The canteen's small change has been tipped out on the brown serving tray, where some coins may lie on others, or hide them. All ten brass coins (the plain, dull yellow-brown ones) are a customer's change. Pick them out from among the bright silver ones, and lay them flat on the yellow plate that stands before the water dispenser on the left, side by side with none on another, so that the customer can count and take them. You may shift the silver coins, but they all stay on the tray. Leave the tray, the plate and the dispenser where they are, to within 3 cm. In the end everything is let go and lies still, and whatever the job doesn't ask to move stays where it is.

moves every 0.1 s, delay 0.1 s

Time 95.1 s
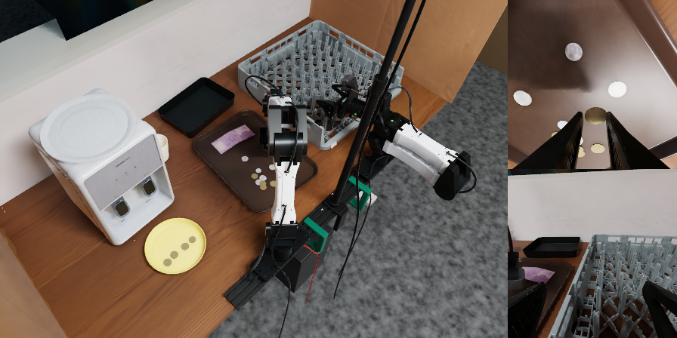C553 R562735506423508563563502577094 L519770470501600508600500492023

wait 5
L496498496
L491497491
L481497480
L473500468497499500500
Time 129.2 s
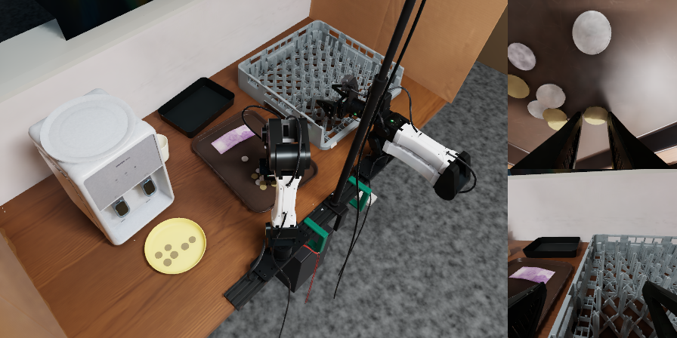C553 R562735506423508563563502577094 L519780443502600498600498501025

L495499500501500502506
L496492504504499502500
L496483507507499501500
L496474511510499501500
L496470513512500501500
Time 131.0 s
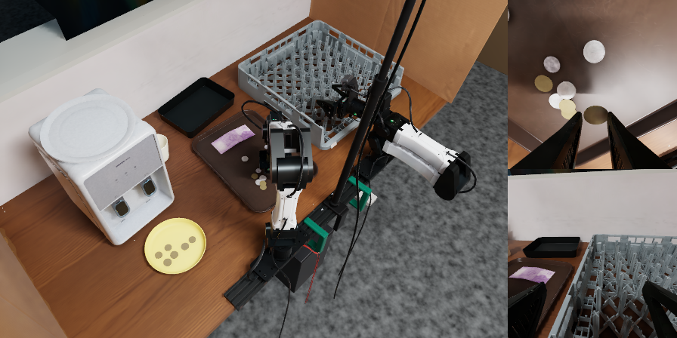C553 R562735506423508563563502577094 L519771447501599512600499500025

L500498503
hold
hold
hold
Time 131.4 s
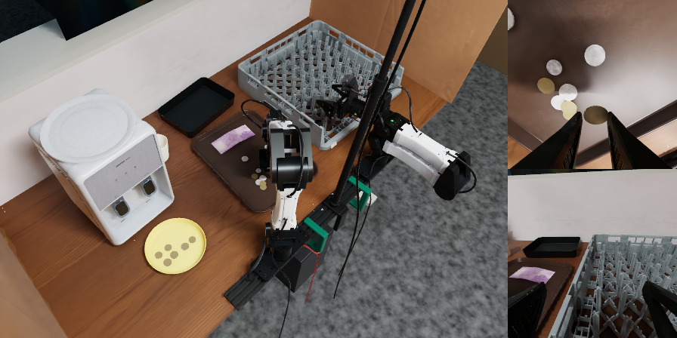C553 R562735506423508563563502577094 L519770447501599512600499500025

hold
L495500495
L489499491499500501500
L478498483
L471499475498501502500
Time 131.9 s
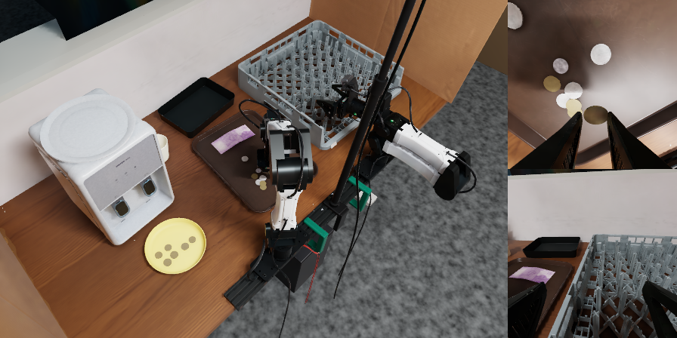C553 R562735506423508563563502577094 L515768447500599513600499502025

L477502475497502502500
L478505471496504502500
L475506469495504502500
L479507471495503501500
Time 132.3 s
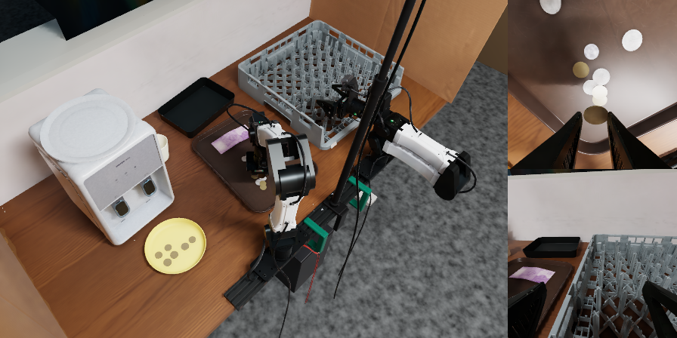C553 R562735506423508563563502577094 L506766441498599514600501503025

L478507472496504501500
L476507469496504501500
L483508474496504501500
L484508475496505501500
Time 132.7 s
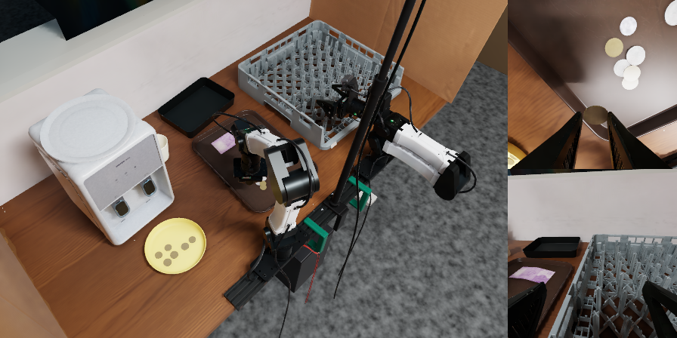C553 R562735506423508563563502577094 L497765434496599513600503504025

L481509472495505501500
L475509468495504501500
L475509468495505501500
L477509468495505500500
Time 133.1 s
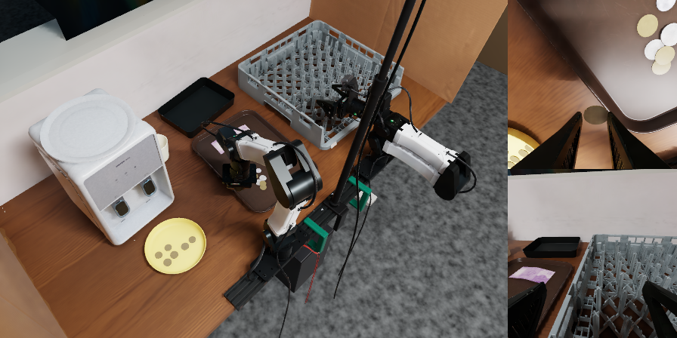C553 R562735506423508563563502577094 L488765428494599512600506503025

L478510469495506500500
L479510470495506500500
L479510471495506500500
L478510472495505500500
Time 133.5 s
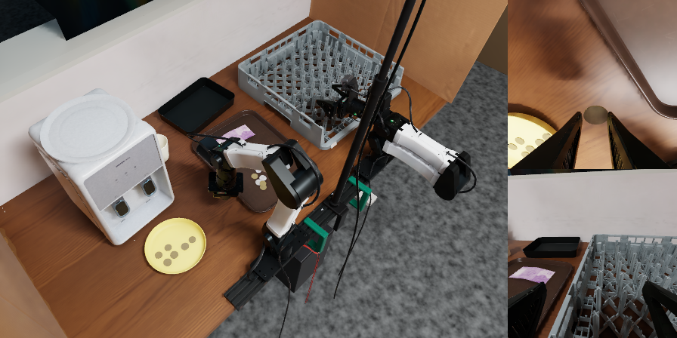C553 R562735506423508563563502577094 L476765418492599510600508502025

L476510473496505500500
L474509475496505500500
L470507477497506501500
L467506477497506502500
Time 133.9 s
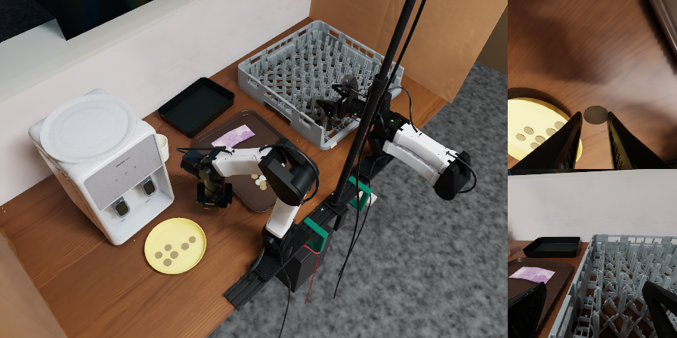C553 R562735506423508563563502577094 L468767409492599507600508502025

L466506476497505502500
L466506475497505502500
L466507475497505501500
L476506483498505501500
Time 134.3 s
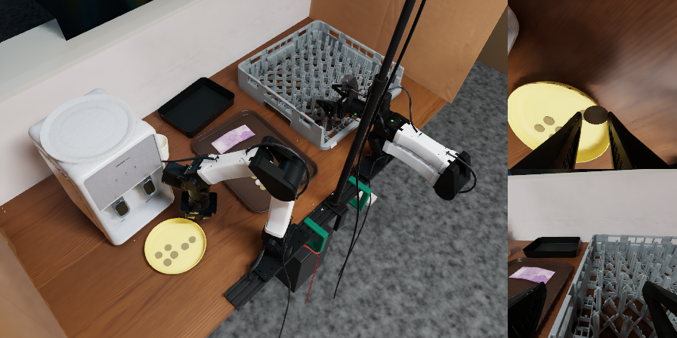C553 R562735506423508563563502577094 L458767402489599506599511501025

L476510483498505501500
L476513483498504500500
L474515481498503500500
L481519486498503500500
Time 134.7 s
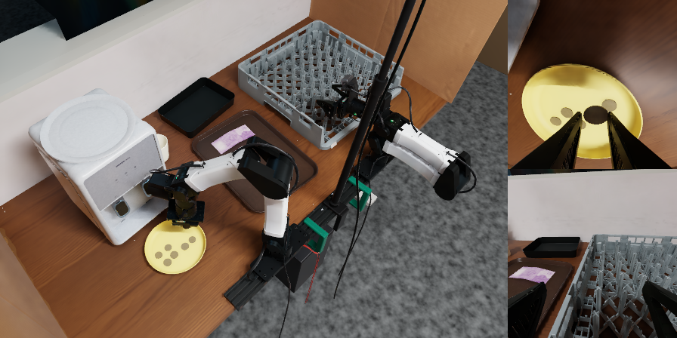C553 R562735506423508563563502577094 L449768395487599504599513499025

L486520490499503500500
L492520492499503498500
L495519493499502498500
L495517495
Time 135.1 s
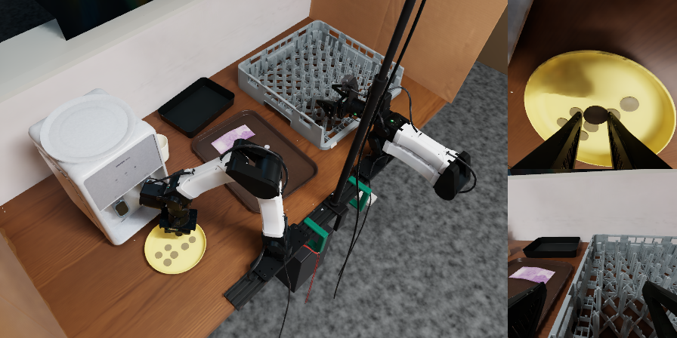C553 R562735506423508563563502577094 L443773391486599504599514497025

L496514497
L499515498
L499516499
L500517499
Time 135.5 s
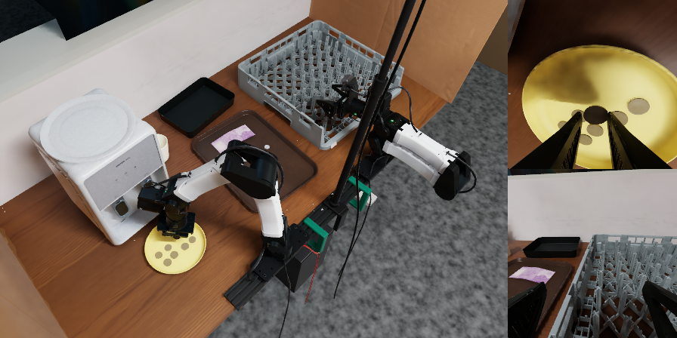C553 R562735506423508563563502577094 L442775391485599504599515496025

L502517498
L504515498
L506514498499500497500
L506513499499500497500
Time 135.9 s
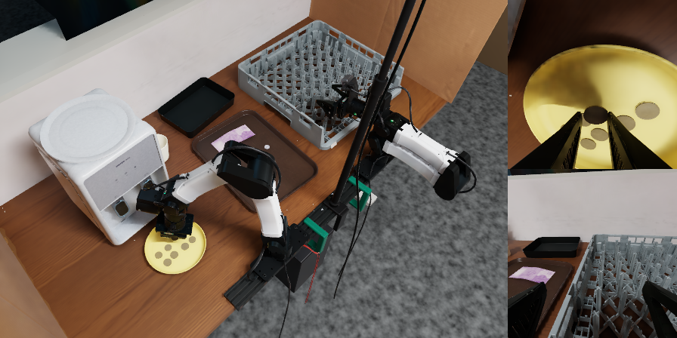C553 R562735506423508563563502577094 L440776391484599504599516496025

L507513499499500496500
L508513499499500496500
L507513499499500496500
L506510499499500497514
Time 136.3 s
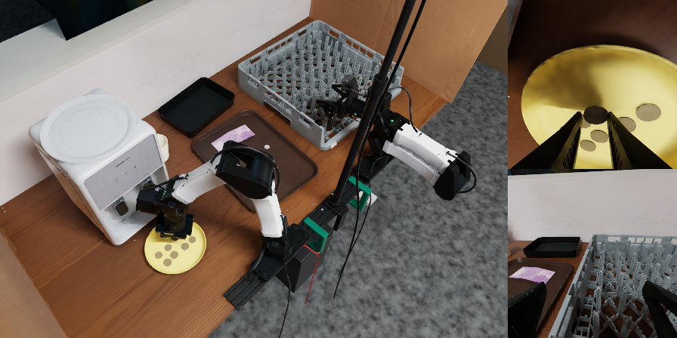C553 R562735506423508563563502577094 L440777391485599504599515496025

L506508499499500498507
L505505499
L503503500
hold
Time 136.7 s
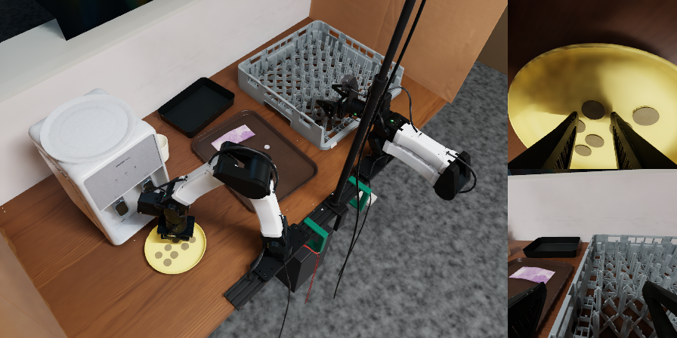C553 R562735506423508563563502577094 L442779390486599503599514496032

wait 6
L498495500501500502500
L496491501501500503500
L494483502502500506500
L491476503503500509500
L497469508503499508500
L505466513503498505500
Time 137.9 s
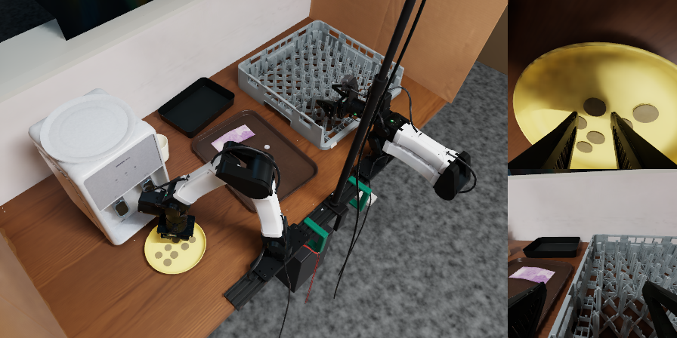C553 R562735506423508563563502577094 L441777390483599503598517496032

L520472517502495501500
L527477522502494501500
L528482520502492501500
L530488520502491499500
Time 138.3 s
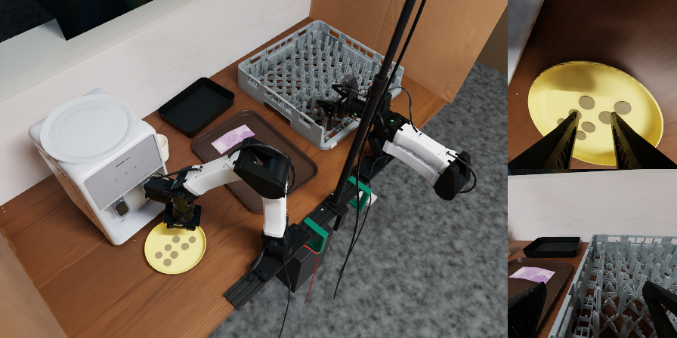C553 R562735506423508563563502577094 L447770396483598504598518498032

L531491523502490499500
L522493517502491499500
L519493519502490500500
L519493523502490499500
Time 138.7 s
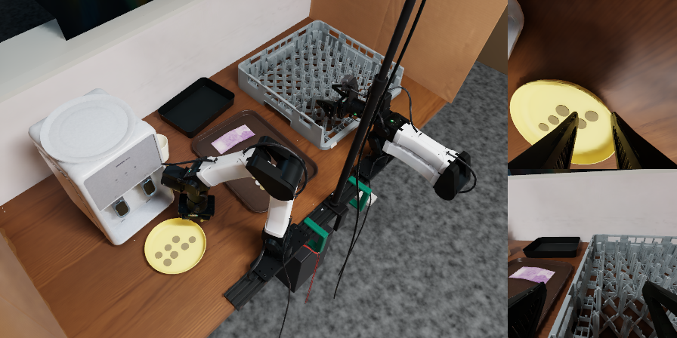C553 R562735506423508563563502577094 L457769402485599504599515503032

L523493530502490499500
L521493531502489499500
L520493533502488499500
L518492534502488499500
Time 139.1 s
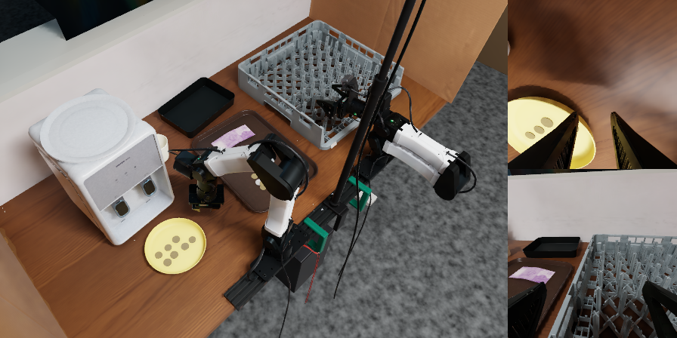C553 R562735506423508563563502577094 L464769412488599503599512508032

L515492538502487499500
L513492541503487499500
L506491530503489500500
L507491530503489500500
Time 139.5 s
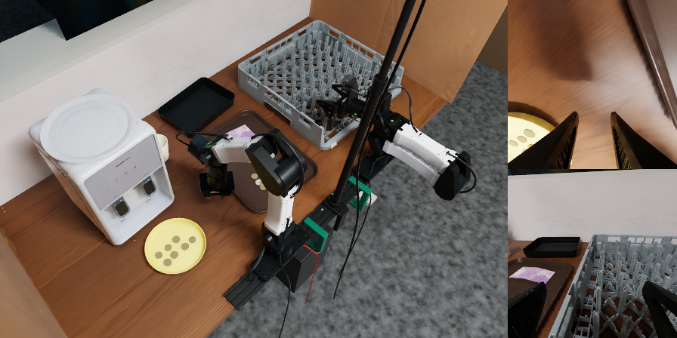C553 R562735506423508563563502577094 L471769423491600502599509515032

L509491535503489499500
L508492532502491499500
L510491534503490499500
L512491538503490498500
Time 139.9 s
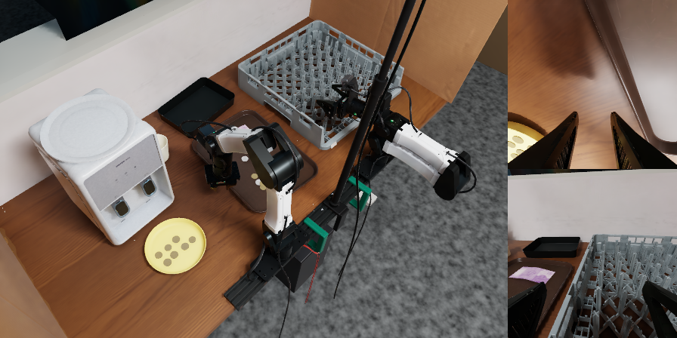C553 R562735506423508563563502577094 L475769432492600502597507522032

L513492537503491498500
L516494537503490498500
L521495537504489498500
L521496534504490498500
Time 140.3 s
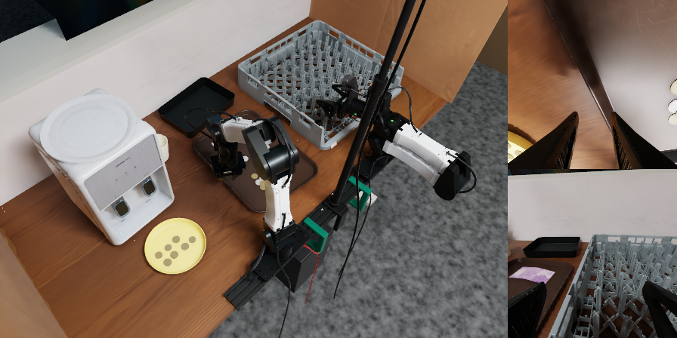C553 R562735506423508563563502577094 L480770442494600501596506527032

L526499529504490497500
L528501525503490496500
L528501524504491496500
L518498520504492497500
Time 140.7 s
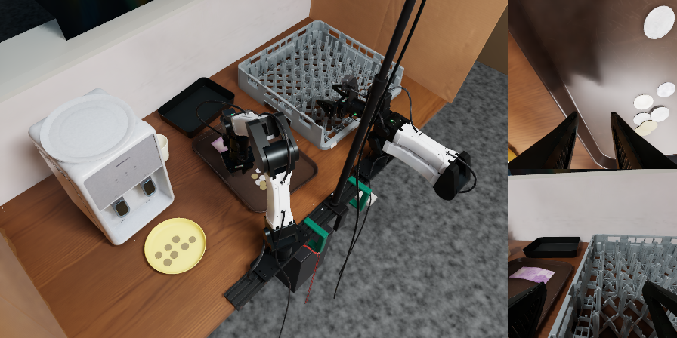C553 R562735506423508563563502577094 L491773448496600500594504534032

L515497517505493498500
L515498514504494498500
L517500512504495498500
L516501509503496497500
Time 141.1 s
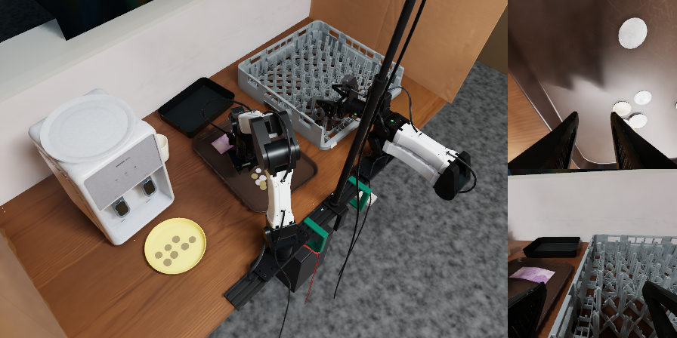C553 R562735506423508563563502577094 L495773452496600503592503539032

L514503505502496497500
L512503503501497497500
L512503502500497497500
L512503502500497497500
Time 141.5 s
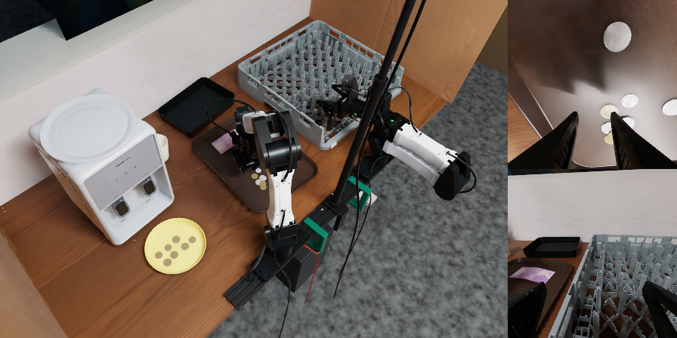C553 R562735506423508563563502577094 L497774453497600504591501541032

L513503502501498497500
L512503501501498497500
L510501501501498498500
L507499502
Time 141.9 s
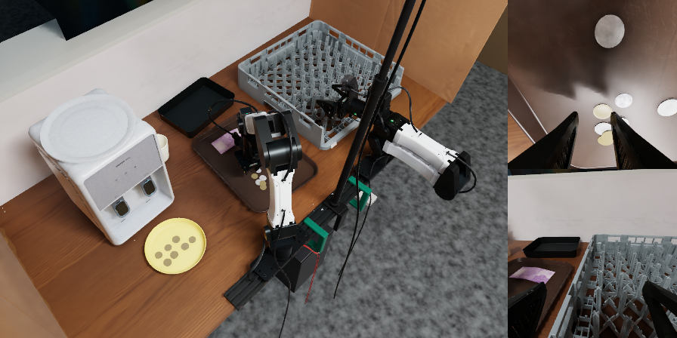C553 R562735506423508563563502577094 L499775453498600503591501542032

L505498503
L504498502
L504498502
L504498502
